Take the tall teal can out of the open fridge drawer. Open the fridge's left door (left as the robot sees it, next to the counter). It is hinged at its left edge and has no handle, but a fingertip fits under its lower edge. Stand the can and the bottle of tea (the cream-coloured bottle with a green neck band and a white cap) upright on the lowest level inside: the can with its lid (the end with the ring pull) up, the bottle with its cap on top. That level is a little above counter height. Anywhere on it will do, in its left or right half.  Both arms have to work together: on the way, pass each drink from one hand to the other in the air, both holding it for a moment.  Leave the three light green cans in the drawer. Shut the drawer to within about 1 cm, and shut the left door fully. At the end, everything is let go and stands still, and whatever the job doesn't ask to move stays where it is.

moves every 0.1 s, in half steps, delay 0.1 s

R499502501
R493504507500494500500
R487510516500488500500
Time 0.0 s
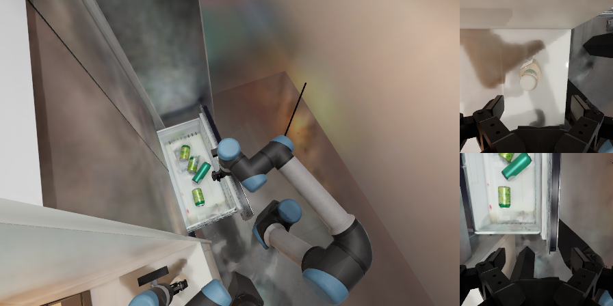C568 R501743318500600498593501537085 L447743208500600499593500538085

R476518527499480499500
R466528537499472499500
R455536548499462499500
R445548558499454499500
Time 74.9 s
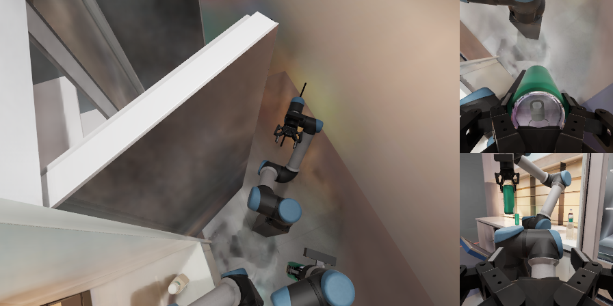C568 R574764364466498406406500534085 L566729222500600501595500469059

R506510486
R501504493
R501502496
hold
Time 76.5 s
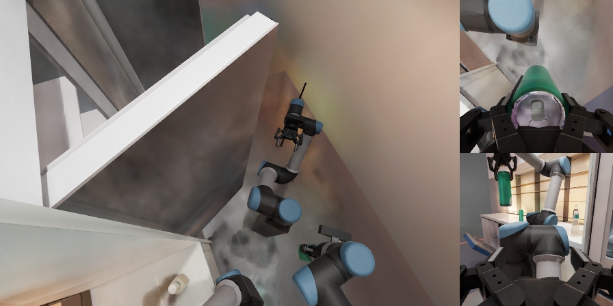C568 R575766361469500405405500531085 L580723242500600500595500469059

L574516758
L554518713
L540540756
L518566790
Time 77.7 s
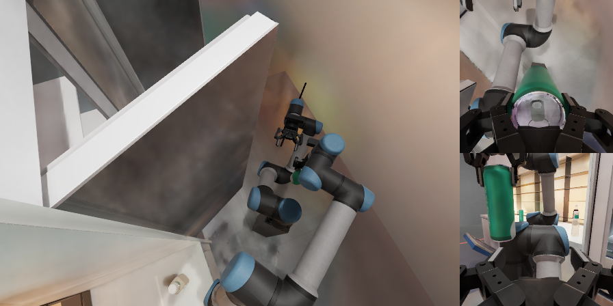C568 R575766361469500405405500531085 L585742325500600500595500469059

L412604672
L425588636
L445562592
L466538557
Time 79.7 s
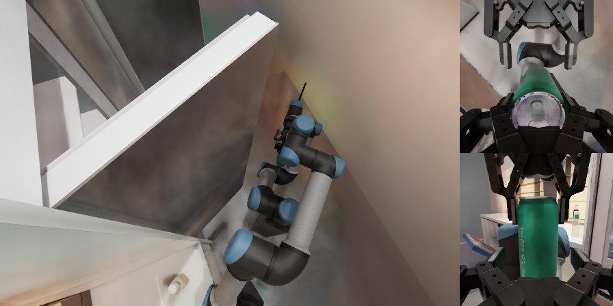C568 R574766358469500405405500531085 L572757351500600501595500469059

R486504458
R484504456
R484504453
R487504459
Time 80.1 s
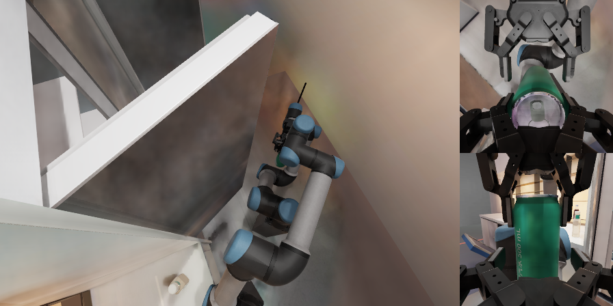C568 R572766353469500405405500531085 L572757351500600501595500469059

R490504465
R491502469
R493502476
R494502480
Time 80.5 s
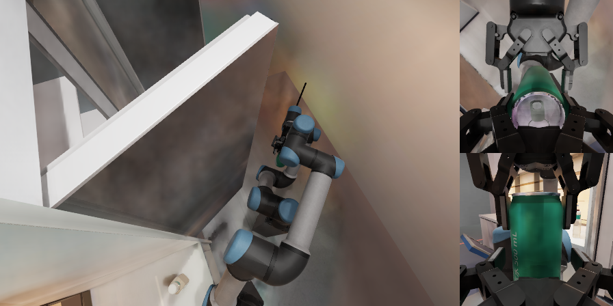C568 R571767349469500405405500531085 L572757351500600501595500469059

R497502486500500500460
R499502490500500500460
R500502494500500500460
R501502496
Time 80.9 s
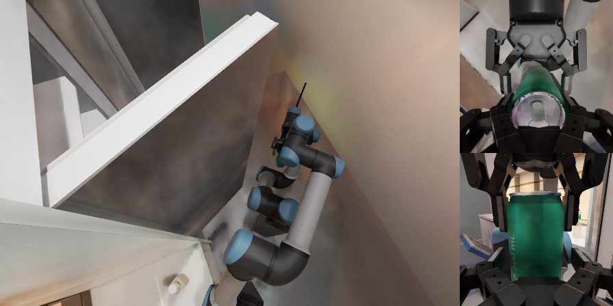C568 R570767347469500405405500531079 L572757351500600500595500469059

R503502497499500501460
R500502497499500501460
R500502497500500500460
R499502499500500500460
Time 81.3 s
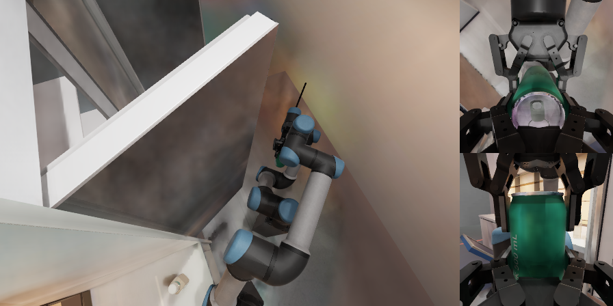C568 R570767347469500405405500531059 L572757351500600500595500469059

hold
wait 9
L503498500499500499526
L503498500499500499526
L503498500499500499526
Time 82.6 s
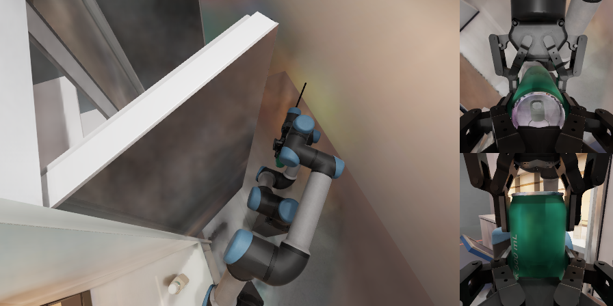C568 R570767347469499405405500531059 L572757351500600500595500469059

L504498501500500500526
L503500503500500500524
L501500501500500500508
hold
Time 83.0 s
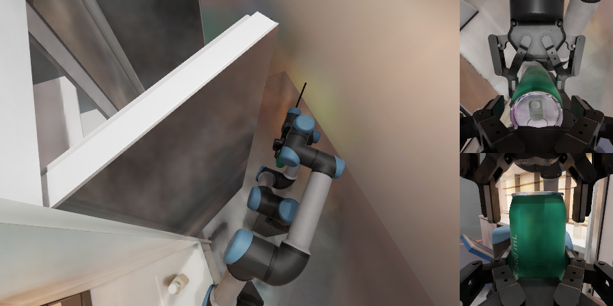C568 R570767347469500405405500531059 L572757351500600500595500469085

L499504501
L499504501
L499506501
L499504501
L499504501
hold
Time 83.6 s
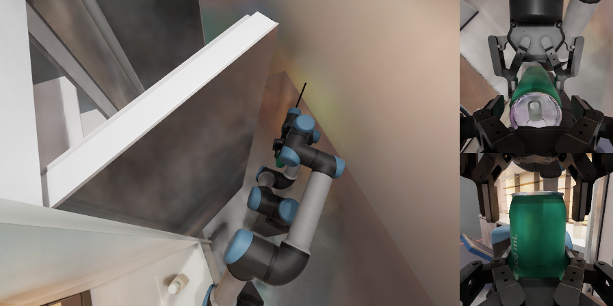C568 R570767347469500405405500531059 L572757351500600500595500469085

L499490501
L499476501
L500466500
L499460499
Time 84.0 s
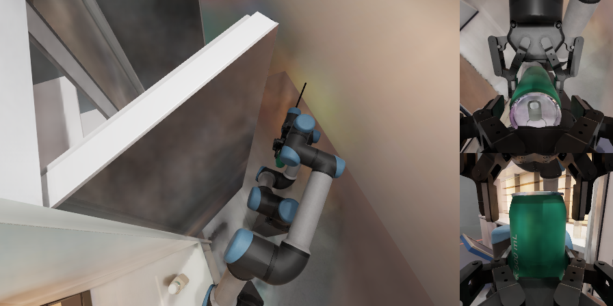C568 R570767347469500405405500531059 L572756351500600500595500469085

L499460499
L499462499
L499466499
L499470501
